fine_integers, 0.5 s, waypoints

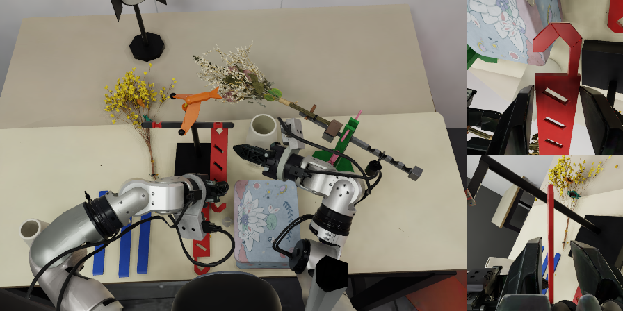R 365 -33 165, 52 82 -24, 38 -47 -79, 23. L 305 22 121, 40 -46 -80, 28 89 -37, 35. Camera -9 -3 864, 46 -2 -89, -5 -100 -1
36529,-3295,16531,-18931,-500,-8201,2253,30533,2171,12144,2602,25879,-5989,3543

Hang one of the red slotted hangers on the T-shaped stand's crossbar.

36205,-2590,16458,-18895,-798,-8040,2168,30496,2085,12162,2661,25873,-6025,0
